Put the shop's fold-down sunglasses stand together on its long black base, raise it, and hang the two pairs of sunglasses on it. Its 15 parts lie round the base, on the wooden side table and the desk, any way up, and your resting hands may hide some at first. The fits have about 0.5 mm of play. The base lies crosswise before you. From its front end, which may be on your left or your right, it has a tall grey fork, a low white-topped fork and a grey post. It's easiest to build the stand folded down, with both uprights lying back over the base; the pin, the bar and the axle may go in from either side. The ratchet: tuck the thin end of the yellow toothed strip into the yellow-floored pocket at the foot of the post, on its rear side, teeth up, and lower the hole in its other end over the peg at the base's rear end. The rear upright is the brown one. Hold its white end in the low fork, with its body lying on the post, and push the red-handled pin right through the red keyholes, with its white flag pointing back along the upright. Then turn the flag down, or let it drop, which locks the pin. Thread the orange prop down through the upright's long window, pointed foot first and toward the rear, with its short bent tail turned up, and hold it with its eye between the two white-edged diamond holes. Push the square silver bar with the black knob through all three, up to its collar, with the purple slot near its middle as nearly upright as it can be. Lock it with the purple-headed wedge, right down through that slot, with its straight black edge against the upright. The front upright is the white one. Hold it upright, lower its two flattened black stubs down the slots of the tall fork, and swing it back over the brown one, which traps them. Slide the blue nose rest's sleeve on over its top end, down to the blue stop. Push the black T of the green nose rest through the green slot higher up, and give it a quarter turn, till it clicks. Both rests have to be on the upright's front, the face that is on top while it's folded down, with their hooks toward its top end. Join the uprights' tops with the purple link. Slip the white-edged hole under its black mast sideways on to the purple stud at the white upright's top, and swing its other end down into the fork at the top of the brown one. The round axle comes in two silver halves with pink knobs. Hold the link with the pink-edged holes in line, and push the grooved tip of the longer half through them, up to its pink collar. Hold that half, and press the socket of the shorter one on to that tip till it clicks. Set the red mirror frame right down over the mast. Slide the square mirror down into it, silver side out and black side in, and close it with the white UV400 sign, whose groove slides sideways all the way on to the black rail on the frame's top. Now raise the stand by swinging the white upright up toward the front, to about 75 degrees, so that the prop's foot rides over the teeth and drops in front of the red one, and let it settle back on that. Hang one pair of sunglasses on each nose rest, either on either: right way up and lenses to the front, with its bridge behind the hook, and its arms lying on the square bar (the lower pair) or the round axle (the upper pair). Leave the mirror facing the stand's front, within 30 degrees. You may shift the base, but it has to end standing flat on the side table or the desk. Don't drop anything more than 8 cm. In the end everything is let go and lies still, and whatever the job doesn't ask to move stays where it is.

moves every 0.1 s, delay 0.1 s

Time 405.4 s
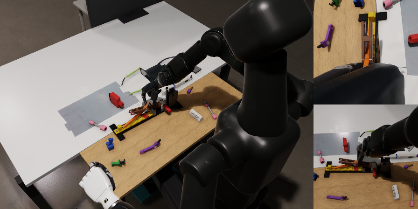C548 R491749472472584454437520575009e551654462 L454725384487548587428436525015e520738299

R502496502
R500497501
hold
hold
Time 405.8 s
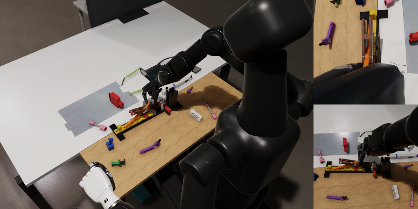C548 R492748472474585454436521574009e551654461 L454725384487548587428436525015e520738299

hold
R497498498502501500496
R496498496504501499496
R496498495503500499496
R497499496
hold
